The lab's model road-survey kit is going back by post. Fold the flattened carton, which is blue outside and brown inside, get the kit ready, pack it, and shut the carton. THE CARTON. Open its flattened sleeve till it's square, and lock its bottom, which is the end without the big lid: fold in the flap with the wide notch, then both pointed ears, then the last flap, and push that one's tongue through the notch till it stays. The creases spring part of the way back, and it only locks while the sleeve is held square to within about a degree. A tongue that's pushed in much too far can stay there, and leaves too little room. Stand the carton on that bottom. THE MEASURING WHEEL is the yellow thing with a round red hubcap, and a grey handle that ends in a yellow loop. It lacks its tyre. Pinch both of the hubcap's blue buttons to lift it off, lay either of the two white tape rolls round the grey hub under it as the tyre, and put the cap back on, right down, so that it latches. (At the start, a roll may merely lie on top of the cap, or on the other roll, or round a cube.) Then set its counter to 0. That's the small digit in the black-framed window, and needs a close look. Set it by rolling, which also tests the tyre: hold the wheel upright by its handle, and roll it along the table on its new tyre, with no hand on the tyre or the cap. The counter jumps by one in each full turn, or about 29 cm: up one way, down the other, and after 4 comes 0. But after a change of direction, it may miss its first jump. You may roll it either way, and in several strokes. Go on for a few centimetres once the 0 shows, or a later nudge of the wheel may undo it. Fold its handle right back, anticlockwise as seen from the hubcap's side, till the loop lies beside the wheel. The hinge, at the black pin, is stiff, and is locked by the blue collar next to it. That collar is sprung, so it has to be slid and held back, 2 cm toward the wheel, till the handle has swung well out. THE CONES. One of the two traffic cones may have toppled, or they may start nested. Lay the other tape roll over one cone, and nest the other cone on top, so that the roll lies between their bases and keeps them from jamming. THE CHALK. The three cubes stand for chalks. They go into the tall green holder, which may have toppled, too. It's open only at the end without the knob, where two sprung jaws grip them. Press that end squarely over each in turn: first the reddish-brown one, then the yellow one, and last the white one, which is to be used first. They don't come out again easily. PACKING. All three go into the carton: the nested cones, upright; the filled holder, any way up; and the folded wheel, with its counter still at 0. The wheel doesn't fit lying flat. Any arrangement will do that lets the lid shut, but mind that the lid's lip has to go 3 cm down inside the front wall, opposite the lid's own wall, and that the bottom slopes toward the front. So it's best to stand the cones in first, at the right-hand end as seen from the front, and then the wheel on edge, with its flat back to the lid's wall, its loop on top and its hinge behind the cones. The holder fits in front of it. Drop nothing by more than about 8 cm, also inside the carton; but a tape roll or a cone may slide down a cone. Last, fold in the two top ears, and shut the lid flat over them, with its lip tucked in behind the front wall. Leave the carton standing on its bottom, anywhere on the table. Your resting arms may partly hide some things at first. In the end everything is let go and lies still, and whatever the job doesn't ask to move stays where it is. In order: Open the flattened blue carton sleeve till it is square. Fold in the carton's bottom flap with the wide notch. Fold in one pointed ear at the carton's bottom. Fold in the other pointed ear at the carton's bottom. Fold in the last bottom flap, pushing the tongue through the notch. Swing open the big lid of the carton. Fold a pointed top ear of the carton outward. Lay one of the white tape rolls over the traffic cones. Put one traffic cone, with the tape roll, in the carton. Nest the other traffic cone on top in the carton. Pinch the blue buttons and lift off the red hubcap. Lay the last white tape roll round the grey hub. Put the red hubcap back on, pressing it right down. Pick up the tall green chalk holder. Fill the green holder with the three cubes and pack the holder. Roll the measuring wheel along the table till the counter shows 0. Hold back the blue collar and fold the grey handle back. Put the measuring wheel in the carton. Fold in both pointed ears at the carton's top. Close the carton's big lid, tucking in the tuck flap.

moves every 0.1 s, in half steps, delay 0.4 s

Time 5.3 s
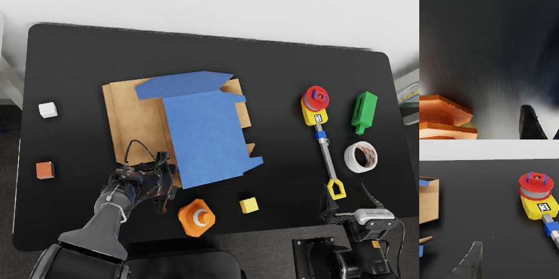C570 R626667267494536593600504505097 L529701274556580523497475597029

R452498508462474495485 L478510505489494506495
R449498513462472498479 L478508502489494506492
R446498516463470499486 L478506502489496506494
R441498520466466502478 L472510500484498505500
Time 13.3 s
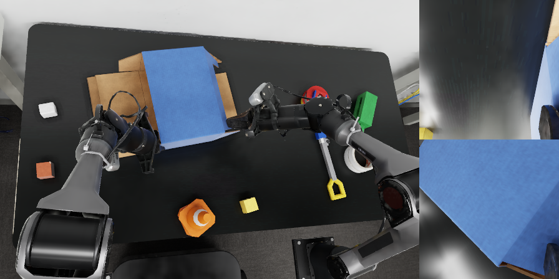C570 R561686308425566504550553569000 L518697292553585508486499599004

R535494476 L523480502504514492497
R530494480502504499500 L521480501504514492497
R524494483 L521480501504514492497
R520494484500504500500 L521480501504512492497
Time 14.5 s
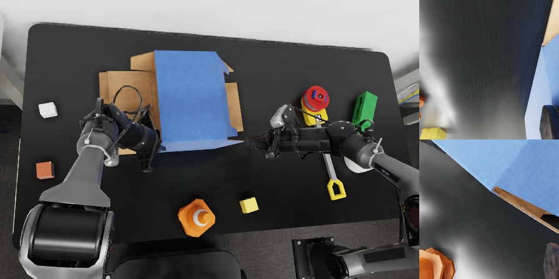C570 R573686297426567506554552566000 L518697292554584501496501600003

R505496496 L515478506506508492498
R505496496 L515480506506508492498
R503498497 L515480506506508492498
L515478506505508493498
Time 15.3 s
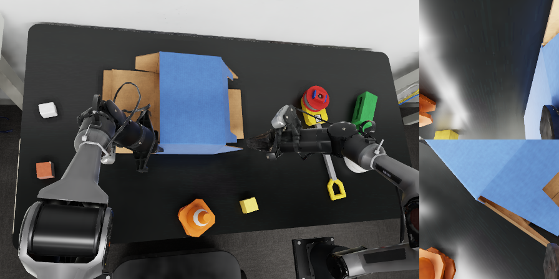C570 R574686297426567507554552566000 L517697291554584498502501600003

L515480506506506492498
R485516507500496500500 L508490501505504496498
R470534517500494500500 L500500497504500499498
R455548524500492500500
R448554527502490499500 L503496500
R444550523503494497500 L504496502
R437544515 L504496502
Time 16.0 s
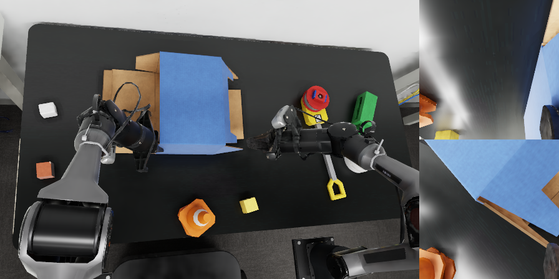C570 R573686297426567506553553566000 L517697291554584498502501600003

R437532508 L504496502
R435522506 L506496501
R438512507 L507496499
R439508504 L507496499
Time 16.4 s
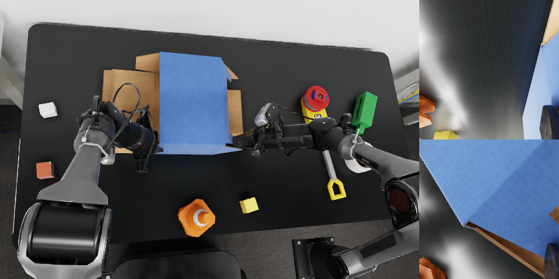C570 R565694299425566502550554568000 L517697291554584499501500600003

R482496500 L507496499
R524486498 L510496500
R539484497 L510496500
R559480490 L510496500
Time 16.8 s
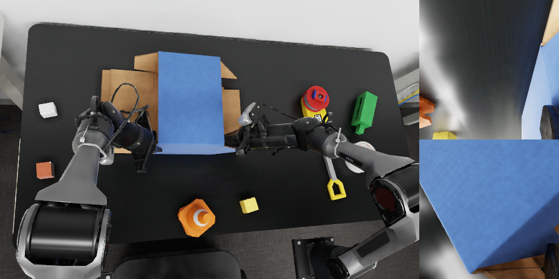C570 R556696301427568504551551569000 L516697291554584500500500600003

R571480486 L510496500
R555486486 L510496500
R540494460 L510496500
R528500436 L510496500
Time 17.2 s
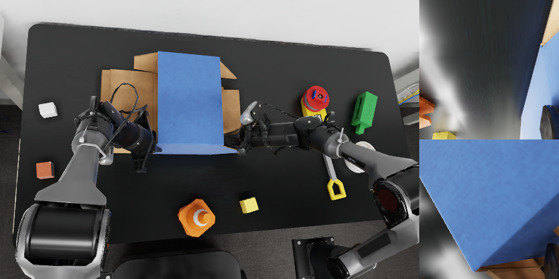C570 R559694301426567504551552569000 L516697291554584500500500600003

R519502438 L510496500
R511520460 L510496500
R502536477 L510496500
R498556491 L510496500
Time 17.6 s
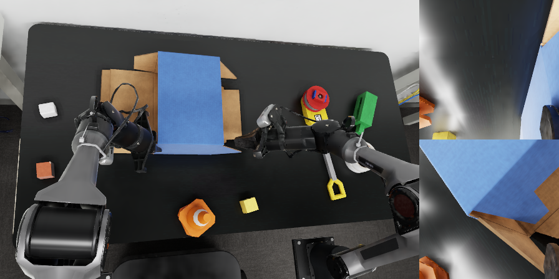C570 R568692297426567504551553568000 L516697291554584500500500600003

R496572501 L510496500
R497560528 L510496500
R499538550 L510496500
R489518566 L510496500
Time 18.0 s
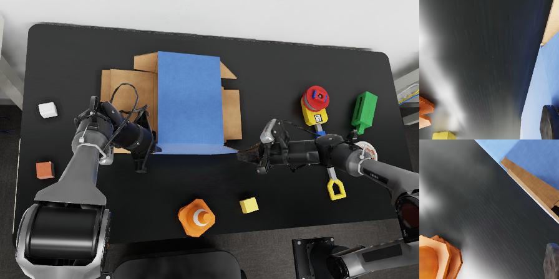C570 R569694289425566503549553569000 L516697291554584500500500600003

R480508573 L510496500
R465506565 L510496500
R450504556 L510496500
R442504537 L510496500
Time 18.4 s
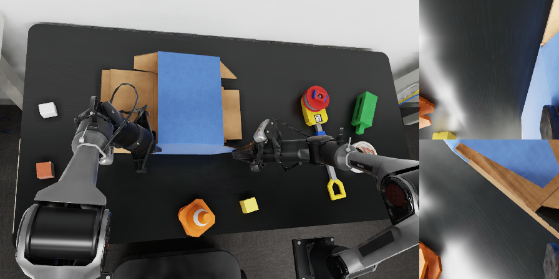C570 R568701295425566503549552570000 L516697291554584500500500600003

R441506523 L510496500
R440506513 L510496500503504497498
R437504505 L509498498504506499498
R482498510 L509498498504506499498
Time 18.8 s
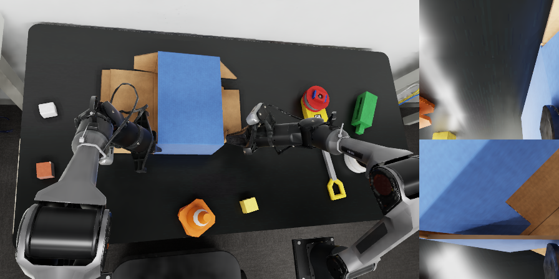C570 R563701303425567503550553569000 L516697291554584500500501600003

R527492514 L509498498504506499498
R538492515 L510496500503506497498
R554484525 L510496500503506497498
R561478530501500502500 L510496500
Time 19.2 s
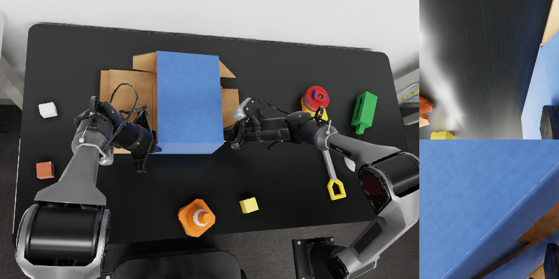C570 R556701305426567503551552569000 L516697291554584500499501600003

R547472552501502502500 L510496500
R528470572503504503500 L510496500
R509476562 L510496500
R505484563500504503500 L510496500
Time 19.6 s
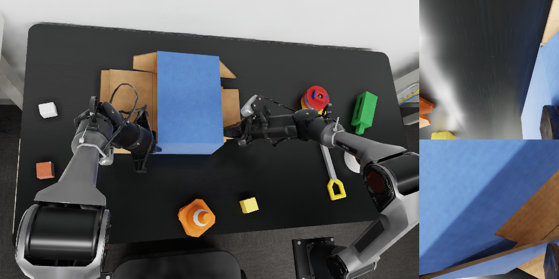C570 R563700308426567503551553568000 L516697291554584500499500600003

R505490566498504501500 L510496500
R505492560 L510496500
R506490565498506501500 L510496500
R506488570497506503500 L510496500
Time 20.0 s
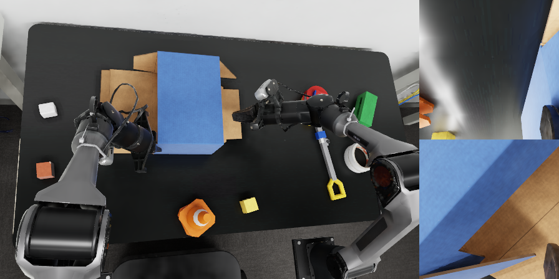C570 R567694318424565507551552568000 L516697291554584500500500600003

R504492561 L510496500
R505490566498506501500 L510496500
R504490571498506501500 L510496500
R505492560 L510496500
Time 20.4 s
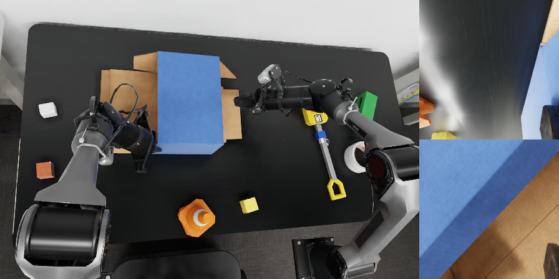C570 R567691329423563509552553567000 L516697291554584500500500600003

R503500567497506500500 L510496500
R501506574 L510496500
R499510562 L510496500
R499516562497506497500 L510496500
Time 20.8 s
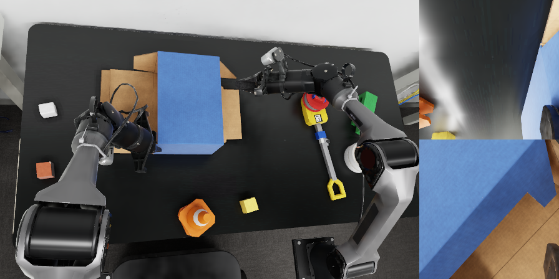C570 R568688340422561512553554565000 L516697291554584500500500600003

R497520569499506498500 L510496500
R495540553499506498500 L510496500
R494560531 L510496500
R494572505 L510498500
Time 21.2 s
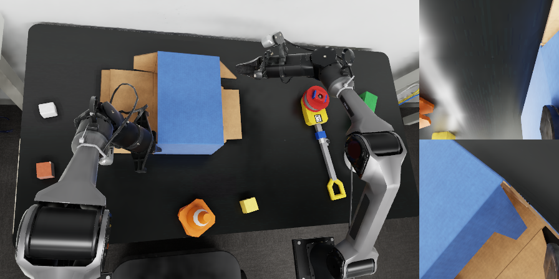C570 R567688351422561513553555564000 L516697291554584500500500600003

R493572495 L510496500
R494550474 L510496500
R496532457 L510496500
R487514446 L510496500
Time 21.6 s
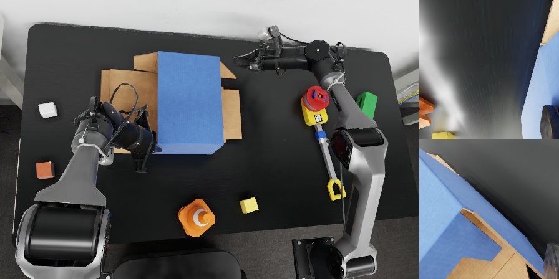C570 R567693358422561513554556562000 L516697291554584500500500600003

R473500442 L510496500
R454498447 L510496500
R442498452 L508496501
R437498467 L510496500
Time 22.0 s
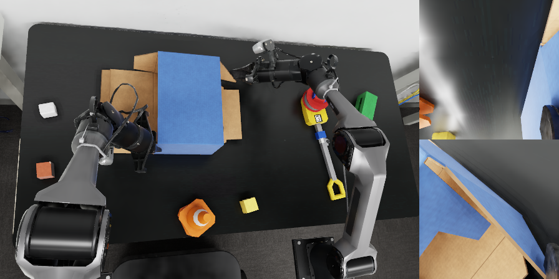C570 R568702352422562513556557561000 L516697291554584500500500600003

R434496479 L510496500
R434496489 L508496501
R434496492 L508496501
R469480484499492498500 L510496500
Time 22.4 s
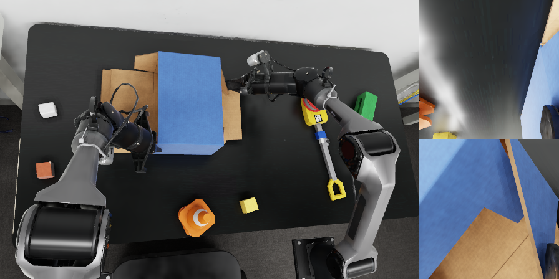C570 R563702343423562515556556561000 L516697291554584500500500600003

R505466475499484496500 L510496500
R520464474499482496500 L510496500
R540456473499480493500 L510496500
R558460476498482491500 L510496500
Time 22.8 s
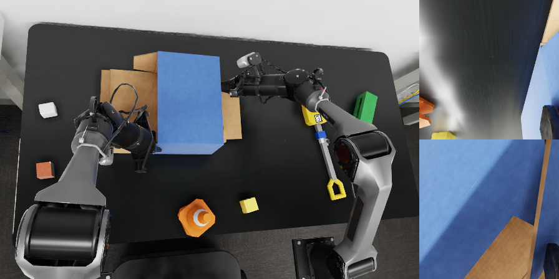C570 R557702342424563516558554561000 L516697291554584500499500600003

R557470482498486491500 L510496500
R562482472498492491500 L510496500
R565490460499494493500 L510496500
R552494463501494494500 L510496500
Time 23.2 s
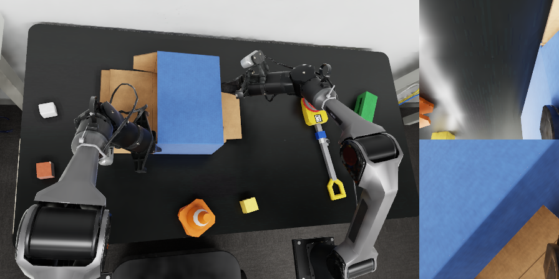C570 R561695338424564508552554567000 L516697291554584500499500600003

R551498458502494496500 L510496500
R550500457 L510496500
R547504454 L510496500
R531502472 L510496500
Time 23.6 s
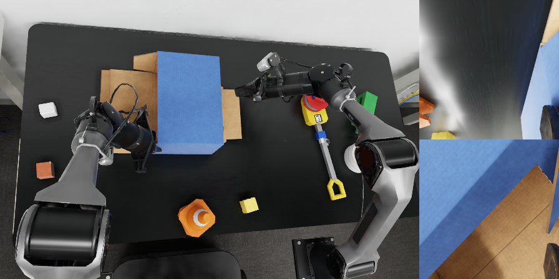C570 R571692333425566504551553568000 L516697291554584500499500600003

R525500480 L510496500
R522498482 L510496500
R522498479 L510496500
R519500482 L510498500
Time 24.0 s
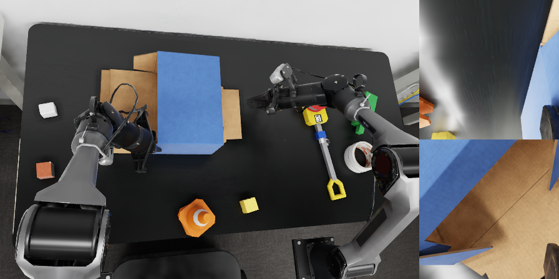C570 R577692326426567503550553569000 L516697291554584500499500600003

R517500486 L508498501
R514500489 L507498499
R514500489 L509498498
R512498490 L510498500
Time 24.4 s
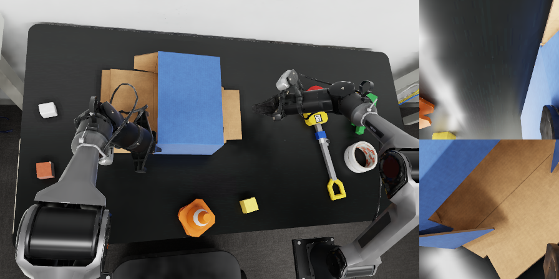C570 R582692322426567503550552569000 L516697291554584500500500600003

R512498490 L508498501
R508498494 L508498501
R503500497 L508498501
L508498501
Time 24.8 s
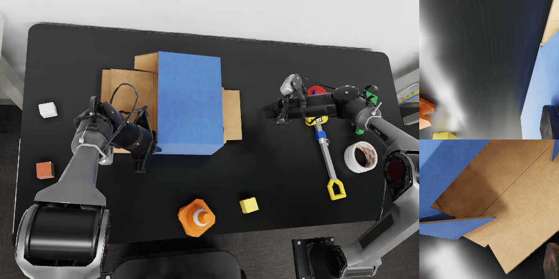C570 R584692320426567503550552569000 L516697291554584500500500600003

L507498499
L510498500
L508498501
L508498501
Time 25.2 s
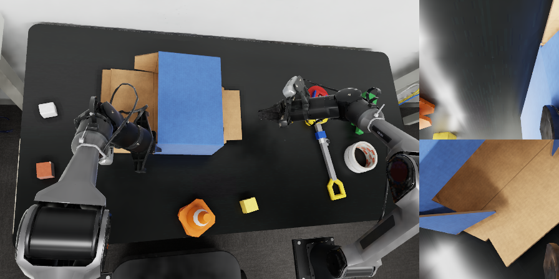C570 R585692319426567503550552569000 L516697291554584500500500600003

L508498501
L508498501
L508498501
L507498499
L508498501
L508498501
R498516491500500497500 L504490499502502493498
R499530483499502496500 L502484499501502489498
R499544477499502493500 L499478498502502483498
R499550477501502492500 L497470500500502482498
R498552478501500492500 L497464500501502479498
R498554478501500492500 L500458503501500476498
R499556477498500491500 L504462505501498479498
R500560474498502491500 L509466508503498485498
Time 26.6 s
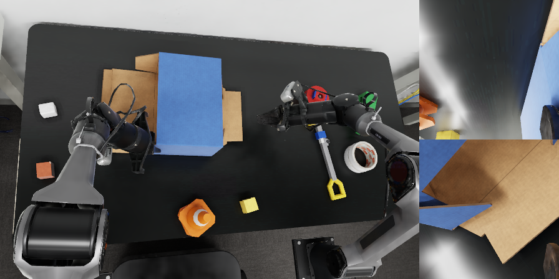C570 R585695316427568503551552569000 L515697290556583500503499600003

R479546481499502498500 L510470512504498489498
R457530489500500503500 L510470512502498490498
R442518496499500508500 L510470512502498490498
R438514497499500508500 L510470512504498492498
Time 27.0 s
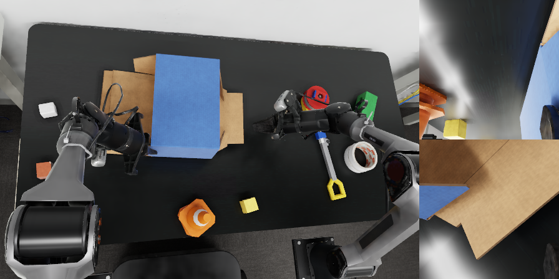C570 R585702313429570503553550569000 L513696289561579498504500600003

R458500499499498508500 L512470511504498492498
R476484502499496508500 L512470511504498492498
R484470503499494508500 L513478513505498496498
R484460503499492511500 L519484513504498502498
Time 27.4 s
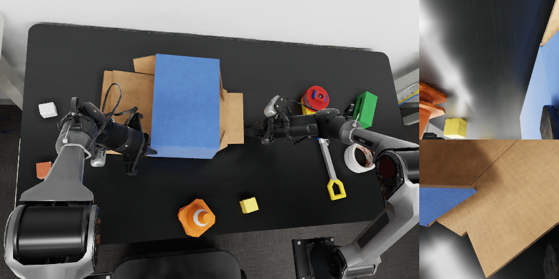C570 R578705311427568503551551569000 L513696289562579498504500600003

R480464501499492511500 L521492514502496506498
R476470499500492510500 L524496514503498510498
R473476499500492510500 L521500514505498512498
R473478502500494510500 L520500515505498512498
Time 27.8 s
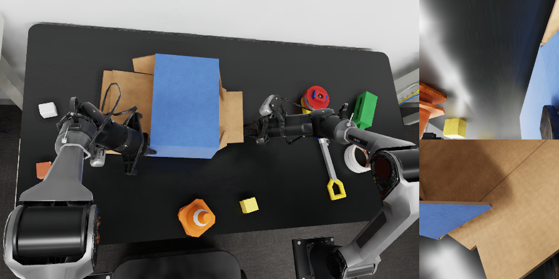C570 R574704311425566503549553569000 L513696289561579498503500600003

R464476501499492511500 L519498513505500509498
R459474497499490514500 L517496512505502506498
R459474495499490514500 L518496509505502503498
R454472488499488514500 L516496507504504502498
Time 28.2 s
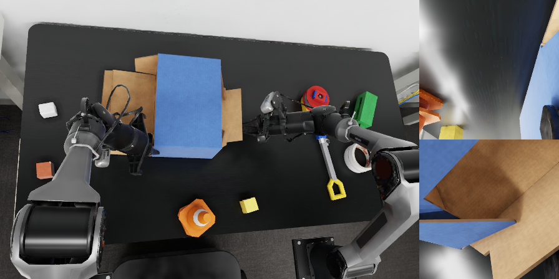C570 R573701311423563502546554570000 L515697289557582498502501600003

R450470486499488514500 L516496507504504502498
R449468485497488515500 L517496505504506502498
R445466483497488515500 L516496507506506501498
R445468483496488514500 L515496506506506501498
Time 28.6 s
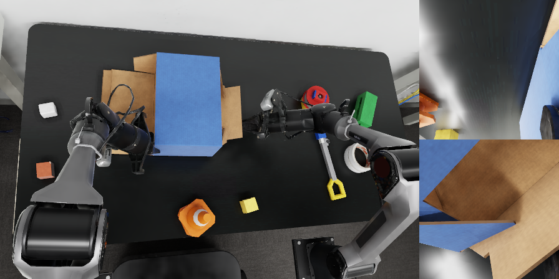C570 R573701313422563502546554571000 L515697290555583499500501600003

R453476484496488511500 L515498506506506501498
R464482488496492508500 L515498506506506501498
R474486490498494507500 L515496506506506501498
R476488489498494507500 L515496506506506501498
